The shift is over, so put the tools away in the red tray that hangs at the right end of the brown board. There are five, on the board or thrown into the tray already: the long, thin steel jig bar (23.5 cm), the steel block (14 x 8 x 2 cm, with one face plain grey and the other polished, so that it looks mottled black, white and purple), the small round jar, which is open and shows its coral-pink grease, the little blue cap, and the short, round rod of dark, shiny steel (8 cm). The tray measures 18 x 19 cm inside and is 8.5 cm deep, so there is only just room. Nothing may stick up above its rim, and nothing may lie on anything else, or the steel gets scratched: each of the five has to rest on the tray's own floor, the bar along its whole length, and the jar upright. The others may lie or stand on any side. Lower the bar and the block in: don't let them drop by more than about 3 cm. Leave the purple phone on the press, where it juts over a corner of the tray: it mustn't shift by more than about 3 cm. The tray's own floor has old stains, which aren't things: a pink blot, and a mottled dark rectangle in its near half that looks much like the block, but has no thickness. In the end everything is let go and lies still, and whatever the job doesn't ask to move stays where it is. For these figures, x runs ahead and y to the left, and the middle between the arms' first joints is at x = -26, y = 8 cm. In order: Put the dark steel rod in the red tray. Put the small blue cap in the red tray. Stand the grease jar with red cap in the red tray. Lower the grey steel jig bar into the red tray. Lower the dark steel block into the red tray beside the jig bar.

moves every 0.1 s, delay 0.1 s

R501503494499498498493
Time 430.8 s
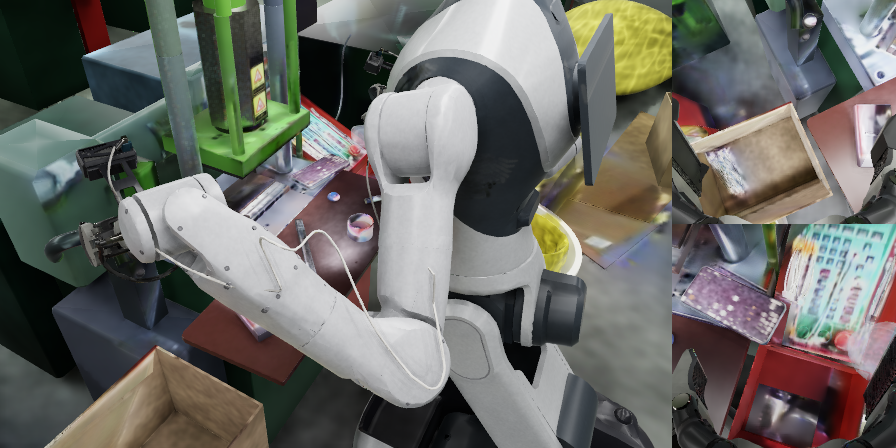C538 R517664577420557517521499598121e620655512 L424630405449561560579506561121e521637354

R502506489498496495493
R505510479497493491481
R506513472497490488484
R507516465497488486473
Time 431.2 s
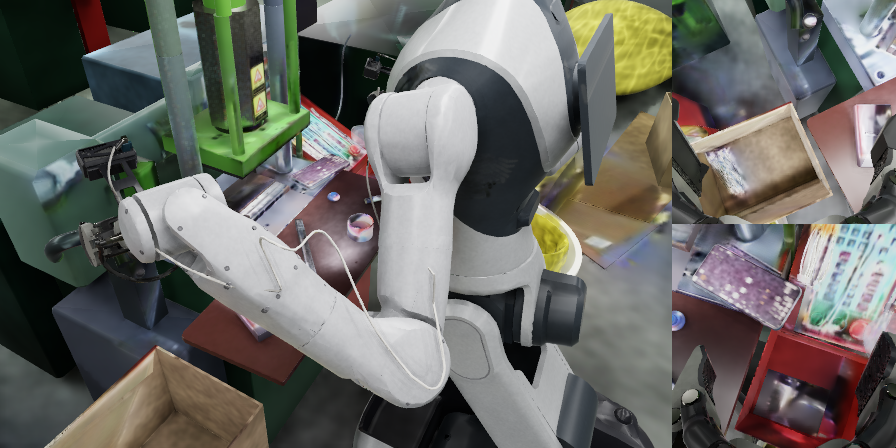C538 R519668571425565509514502599106e622654515 L424630405449561560579506561121e521637354

R508518462497487484481
R509518461497485484472e518480541
R508518461498485484481e516477550
R512521462501484482472
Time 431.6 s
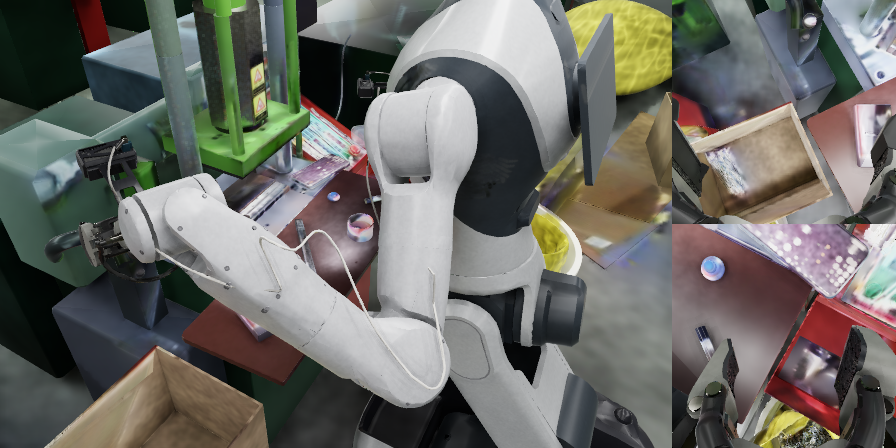C538 R521675556441580493497507600072e626650526 L424630405449561560579506561121e521637354

R510519461500484482480
R507515465500486485476e489485544
R505513470501487487484e487483546
R508515474503487487490
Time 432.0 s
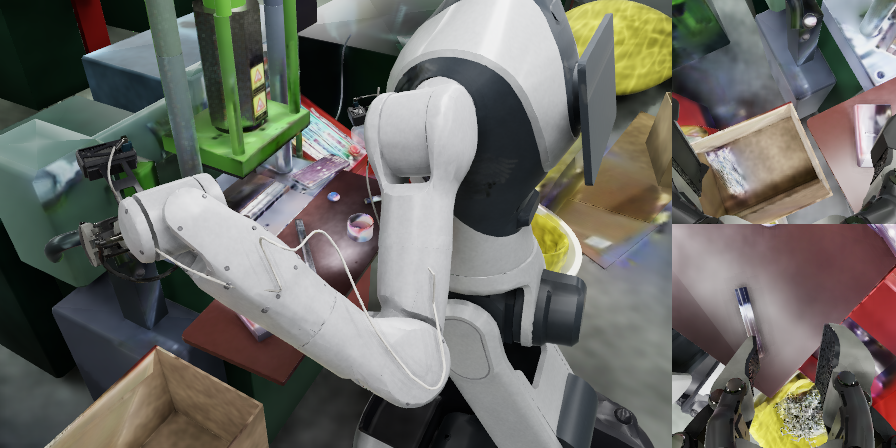C538 R525683540464592482479511597040e624644542 L424630405449561560579506561121e521637354

R507514474503488488500
R505512477502490489500e474480542
R505510482503490491500e473480538
R503505494503494495500
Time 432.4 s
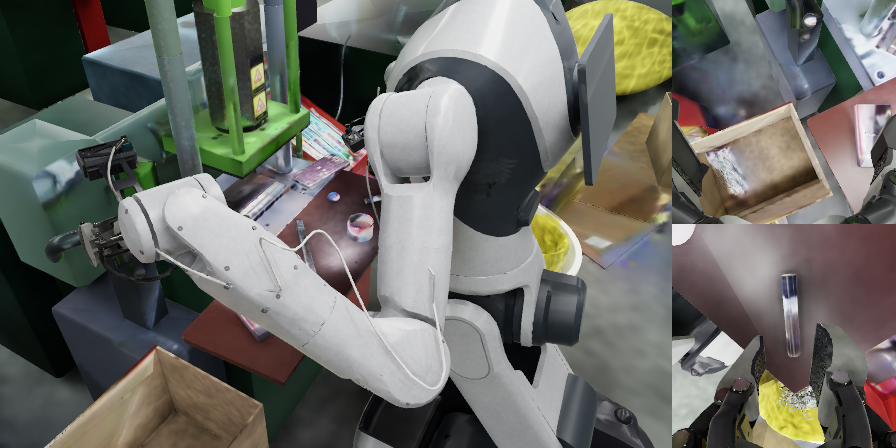C538 R527689528483596479467514593034e616639556 L424630405449561560579506561121e521637354

hold
R500500502
R500501501
hold
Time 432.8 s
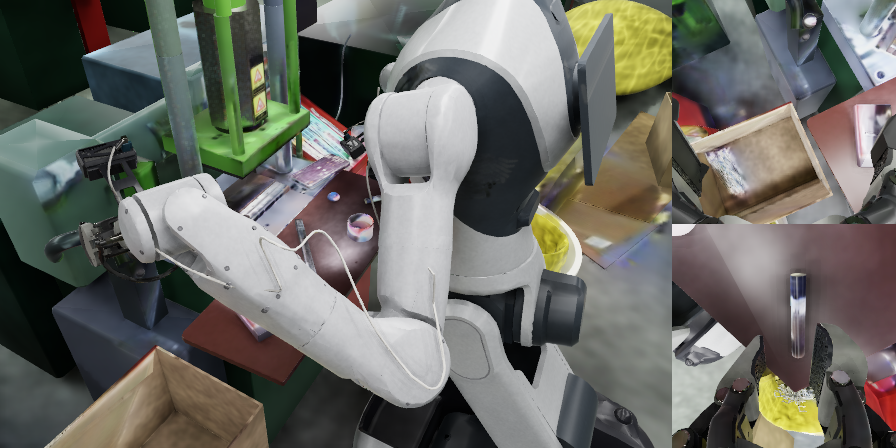C538 R528690527487597480464514592034e613637561 L424630405449561560579506561121e521637354

hold
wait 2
R501509502500499500500
R501519504500497500500
R502523502e501490508
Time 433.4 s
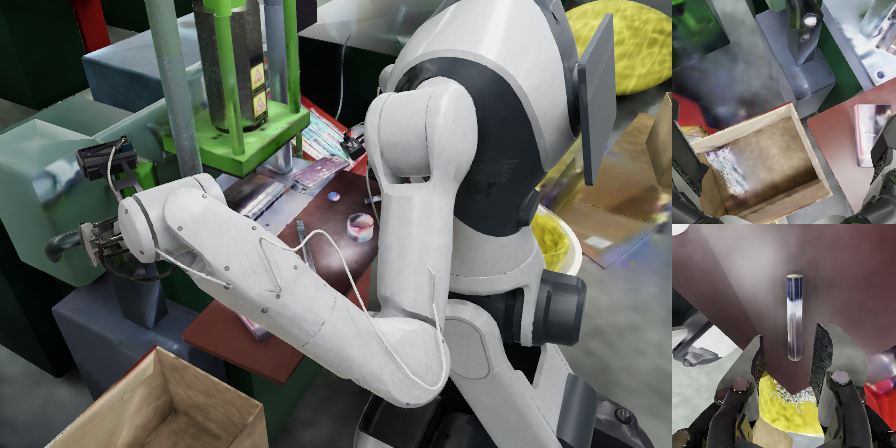C538 R527692528486597480462514592034e613636561 L424630405449561560579506561121e521637354

R502523500e499489510
R502516502
R501511501
R499506500500500501466
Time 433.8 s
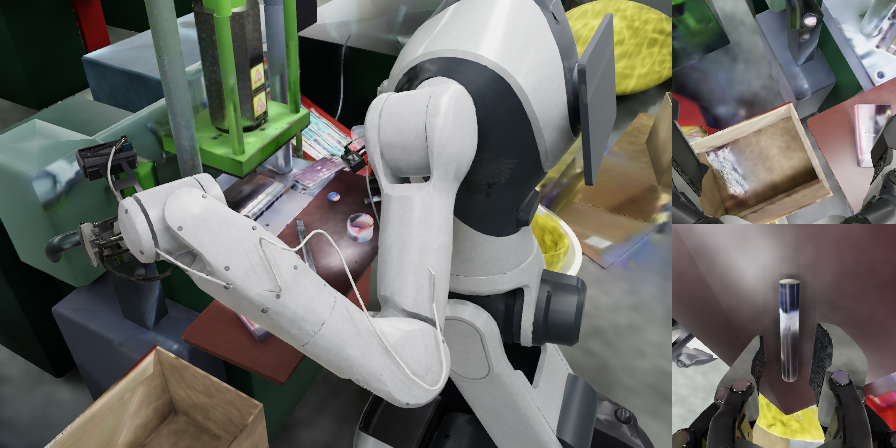C538 R528700528488597480462514591034e612634563 L424630405449561560579506561121e521637354

R500503499500500501466e497491509
R500501498500500500480e496491509
R501500501500500499488
R501500501500500500488
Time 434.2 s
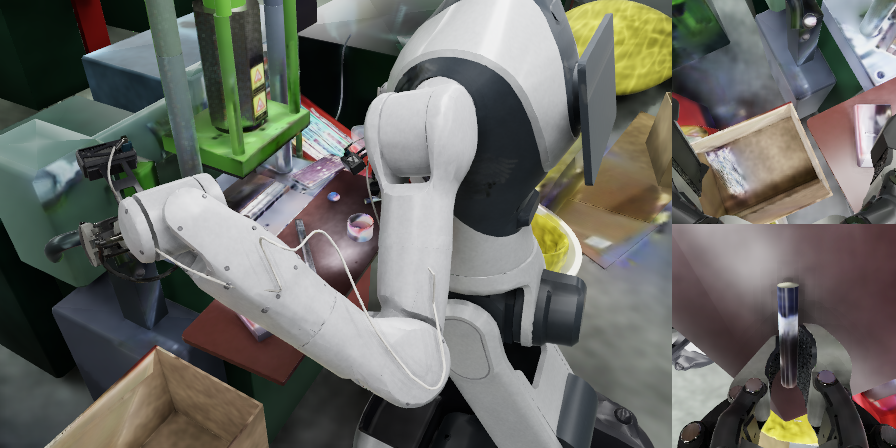C538 R528701528487597480462514591013e612632565 L424630405449561560579506561121e521637354

R500501501500500500488
hold
hold
hold
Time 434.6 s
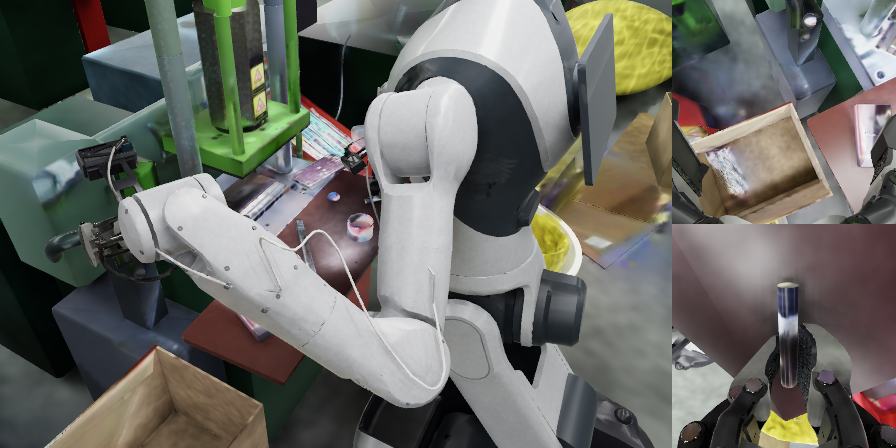C538 R528701528487597480462514591013e612632565 L424630405449561560579506561121e521637354

hold
R500489500
R501478500
R498472510502500502490
R499473519504500503490e503469518
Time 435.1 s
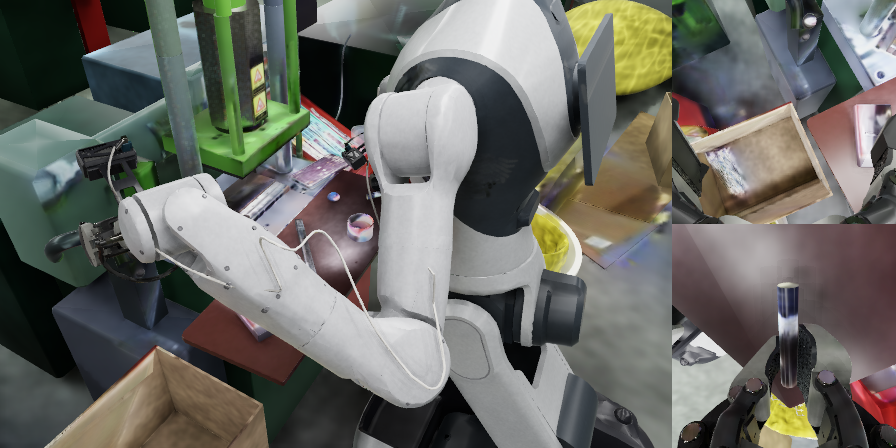C538 R529696529488597480462514591013e612629567 L424630405449561560579506561121e521637354

R501487539508501505490e510456520
R504501556512501506490
R509514565513502505490
R510521567513503505490
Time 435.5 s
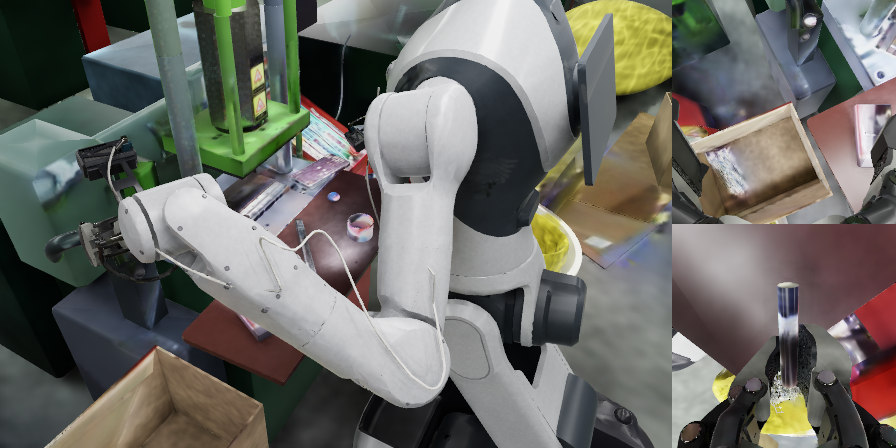C538 R528692545479597491463501593013e616615573 L424630405449561560579506561121e521637354

R511527567513503503490
R511529565513502502490
R509533560513502502490
R508536558512503502490
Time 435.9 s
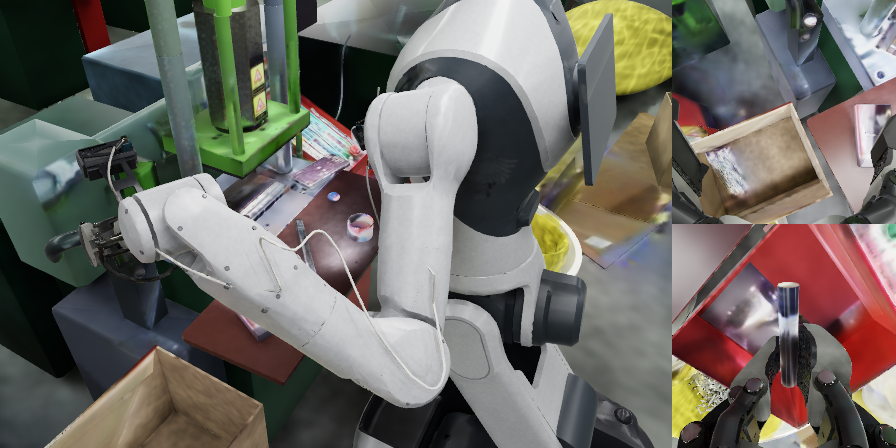C538 R532703572473596511467480592013e618606574 L424630405449561560579506561121e521637354

R506543547509503502490
R505548539508502502490
R502543519503502502490e500541484
R499536505e499535484
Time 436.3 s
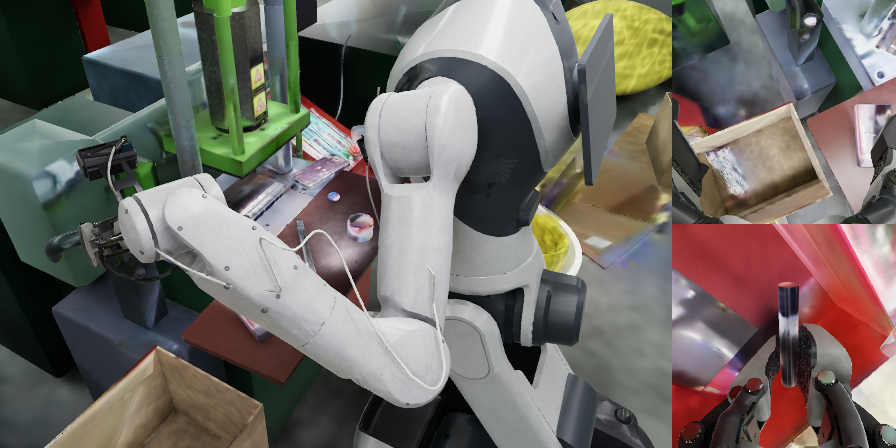C538 R535720592472592526469466589012e618616571 L424630405449561560579506561121e521637354

R497524498
R497515497
R496507497500500501514
R497503497500500501510
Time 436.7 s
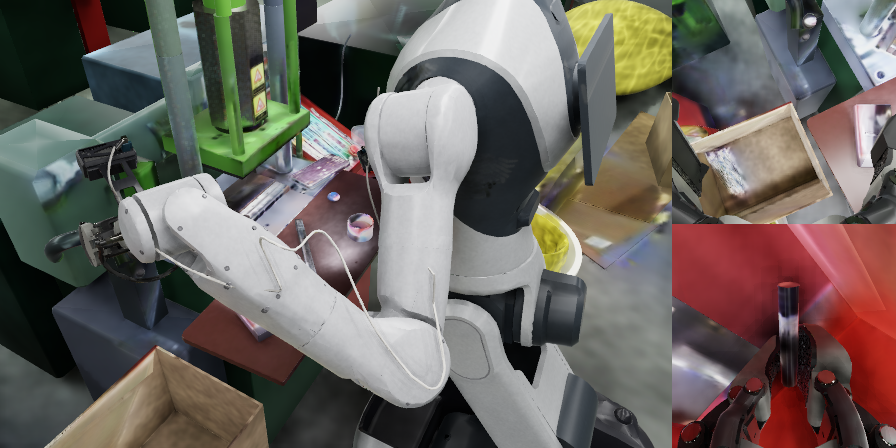C538 R535729593472592526470466589013e618624567 L424630405449561560579506561121e521637354

R497500497500500501508
R497500498
R497500498
R498500497
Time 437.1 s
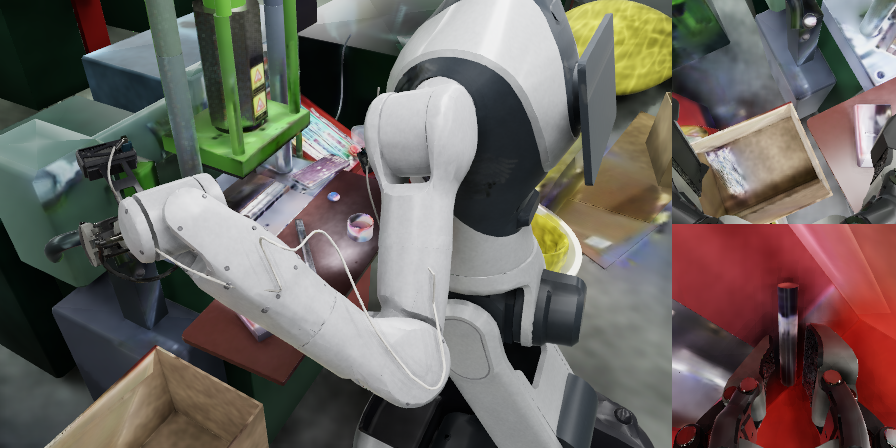C538 R535729593471592526470465589022e617625567 L424630405449561560579506561121e521637354

R498500498
hold
hold
hold
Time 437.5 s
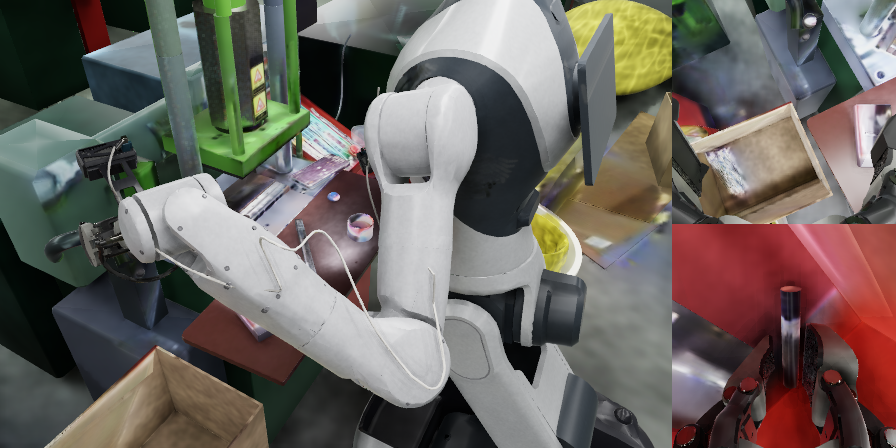C538 R535729593471592526471466589022e617625567 L424630405449561560579506561121e521637354

hold
R500489500
R500478500
R496463495499500500500
R492453487498499501500
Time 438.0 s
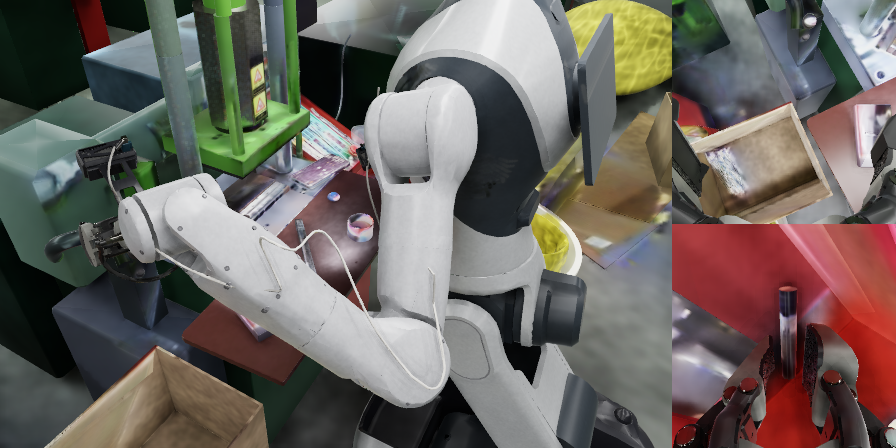C538 R534723591471592525471467590022e618621568 L424630405449561560579506561121e521637354

R482452470495499503500
R478457458493499503500
R472461450492499504508
R470463450492500505508
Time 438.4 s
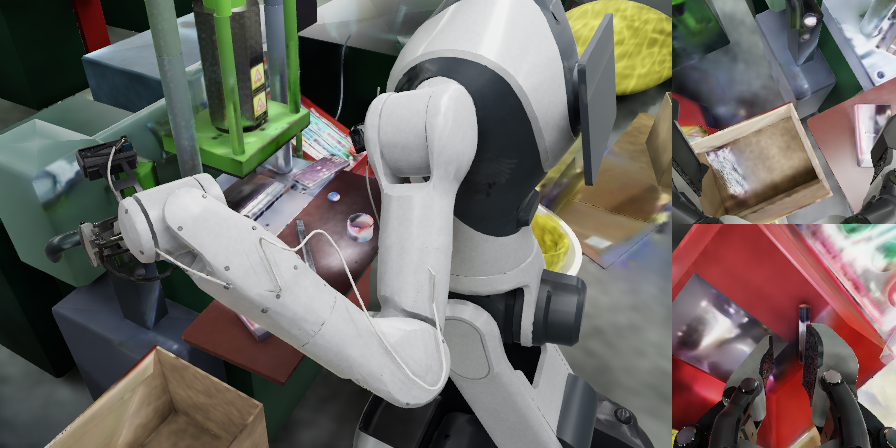C538 R527706577468593517472474592023e619614571 L424630405449561560579506561121e521637354

R467465446491500506510
R467467444490500506507e492536487
R466467443490501507510e487543483
R465468442489502507507
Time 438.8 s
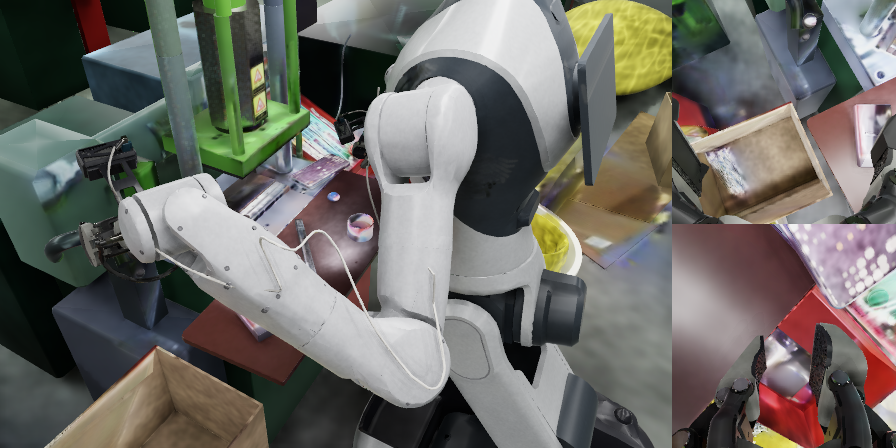C538 R515693556462592506475484595035e615623569 L424630405449561560579506561121e521637354

R465469444489502506507
R466469446490502505500
R471475457492501503500
R477480467493501502500e469512498
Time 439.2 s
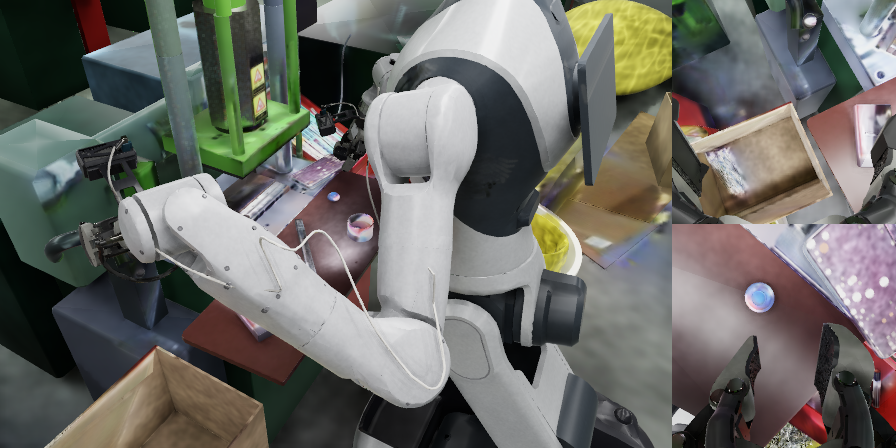C538 R502681535456590495479495598043e605638563 L424630405449561560579506561121e521637354

R487490485496501501500e483501503
R496497497
hold
hold
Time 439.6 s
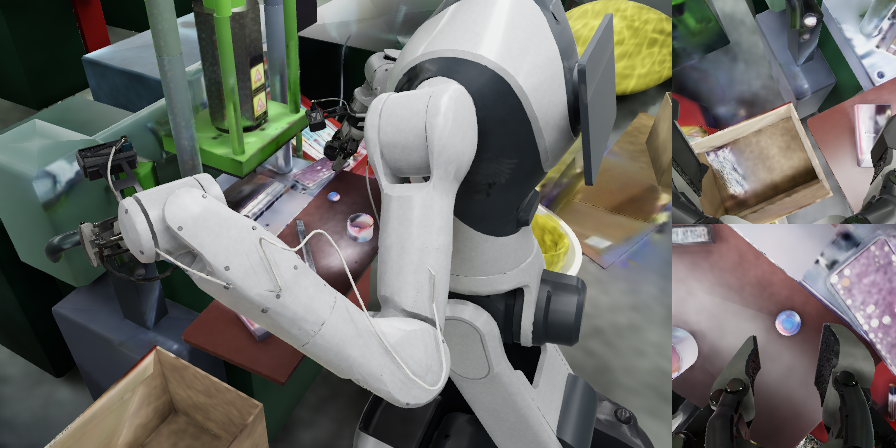C538 R497677529455589491480500598043e598640563 L424630405449561560579506561121e521637354

hold
R500506500500493500500
R501511500500487500500
R502521504501481499500
R503527504501476499500e501486512
R503535506501480499500e499490508
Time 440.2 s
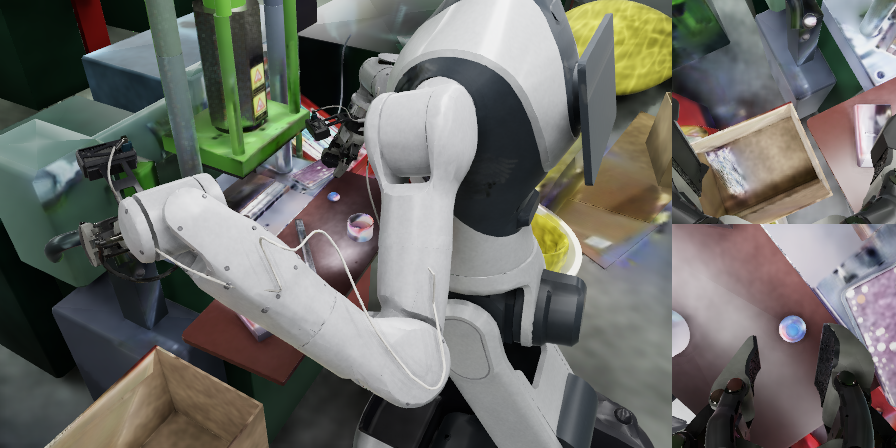C538 R497683527458588479456500590043e599639564 L424630405449561560579506561121e521637354

R503540507501484499500
R503536504501492498500
R501529503
R500518499
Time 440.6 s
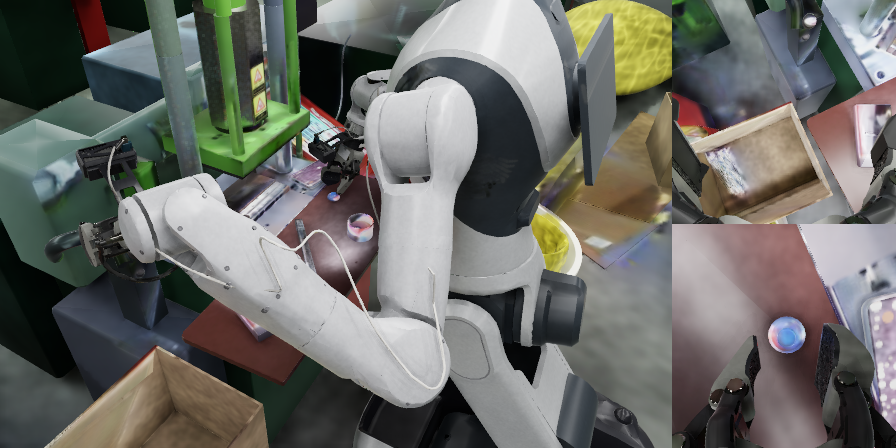C538 R498697529463589473440499580043e599638565 L424630405449561560579506561121e521637354

R502513499
R501507499499500500460
R501504499499500500460
R500502500500500500470
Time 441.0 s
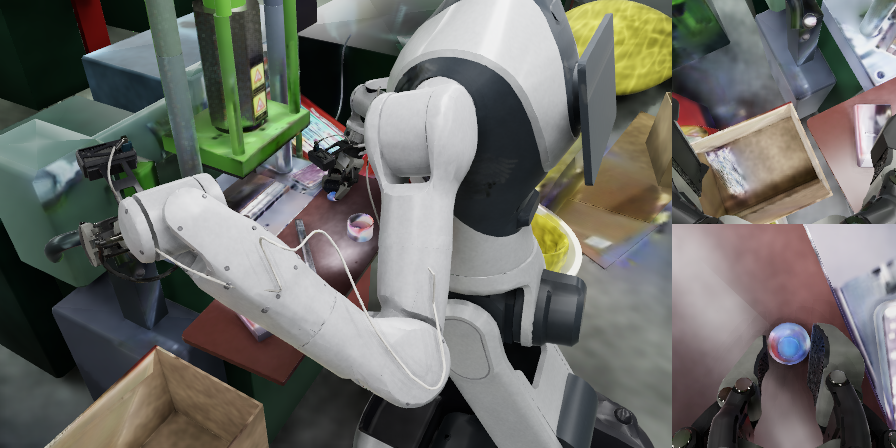C538 R498701529463589473440500580030e599639564 L424630405449561560579506561121e521637354

R501502500500500500472
R501502500500500500472
R501502501500500499472
R501502501
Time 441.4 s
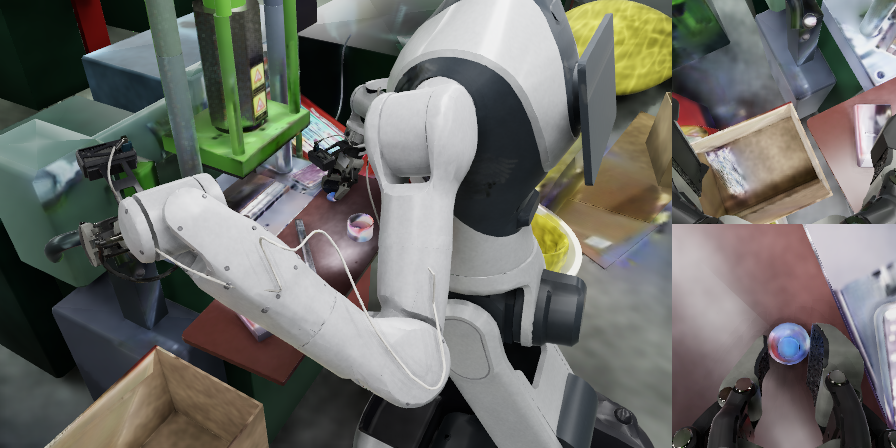C538 R497701529462589472440500580029e599639564 L424630405449561560579506561121e521637354

hold
hold
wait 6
R501491501
R501482501
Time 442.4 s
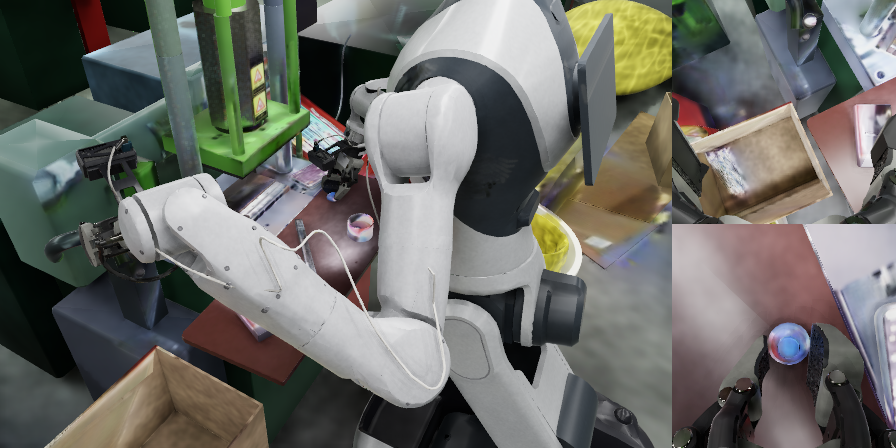C538 R498701528463589472440500580029e599638564 L424630405449561560579506561121e521637354

R504472506501496501490
R509469512501492502490
R519480523501485502490
R528491531501480501490
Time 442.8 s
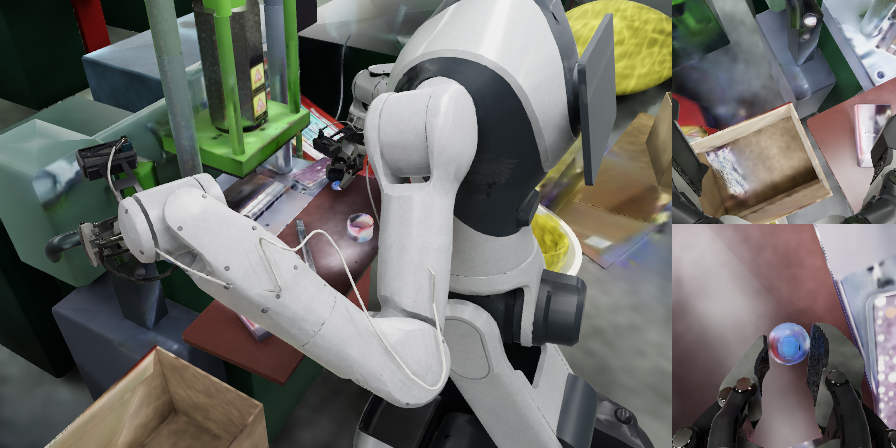C538 R501692530466588468432501573029e601634568 L424630405449561560579506561121e521637354

R535502538502478500490
R538508539501476500490
R540512540501476499490
R539513539501477499490
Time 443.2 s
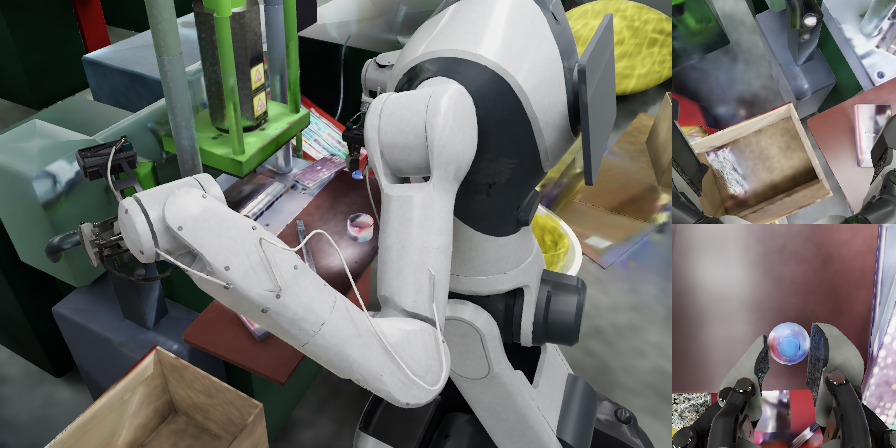C538 R515692540478587457411499545029e607622573 L424630405449561560579506561121e521637354

R542515544502474499490e482431524
R548518550502470500490e480442518
R558526556502465499490e482457513
R566532561502462497490e482470509
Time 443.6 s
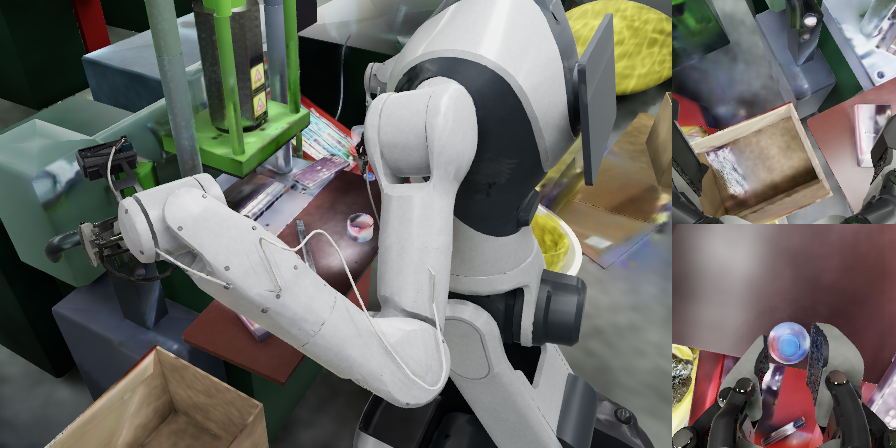C538 R523698547487588453402497521029e602608580 L424630405449561560579506561121e521637354

R570540559502461495490e477483506
R500500500500500500490
R500500500500500500490
R498498498500497502490
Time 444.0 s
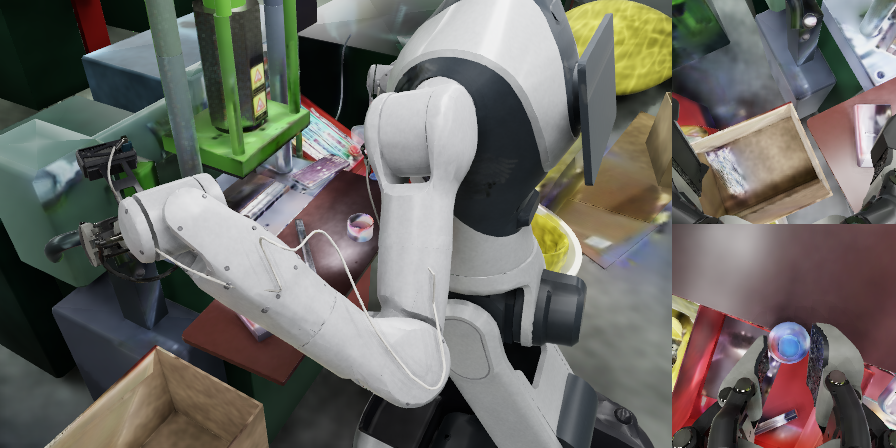C538 R527701552490587452401494510029e600603581 L424630405449561560579506561121e521637354

R498498499
R498498499
R498498499
R498498499
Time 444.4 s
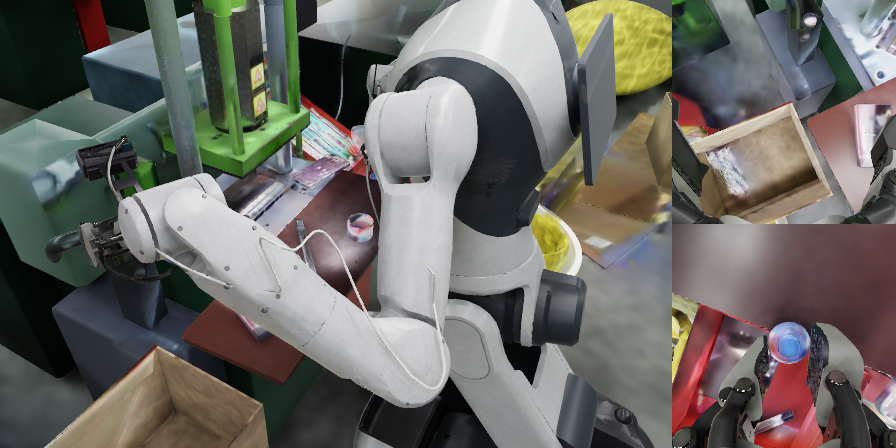C538 R527701552490587452401493508029e600603581 L424630405449561560579506561121e521637354

R502494504
R504489510
R512490519501497500490
R517493525501494499490
R520503524501493498490
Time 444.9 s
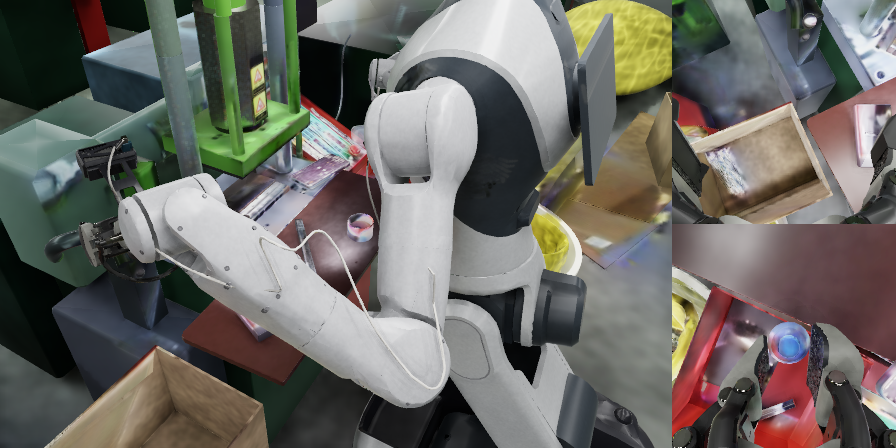C538 R530698556493587452400493503029e601602581 L424630405449561560579506561121e521637354

R519512520501491499490
R519517514501489498490
R517519511501489498490
R515521508501489498490
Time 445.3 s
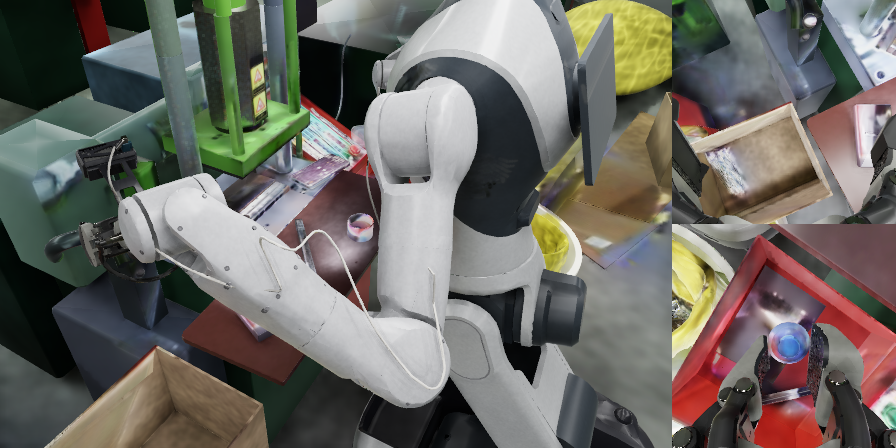C538 R538703563502588453401496488029e600602581 L424630405449561560579506561121e521637354

R516523508501489498490
R516525506500489498490
R517527506501489498490e481505501
R515530505501491498490e480508500
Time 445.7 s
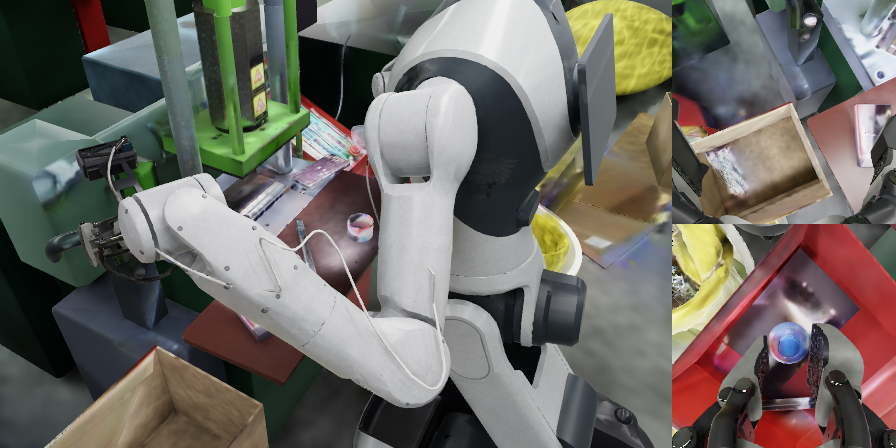C538 R545713567511589455404498472029e595605581 L424630405449561560579506561121e521637354

R513532505501492498490
R508531502500495499490
R506528499500497499490
R503520499
